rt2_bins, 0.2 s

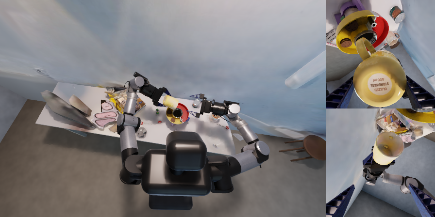R 430 -115 379, 31 93 -21, -87 18 -45, 102. L 479 38 323, -11 -75 -66, 75 -49 43, 84. Camera -1 53 1270, 40 2 -92, 2 -100 -1

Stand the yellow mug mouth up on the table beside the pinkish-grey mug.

0 128 128 128 128 128 128 1 120 106 146 87 145 138 147
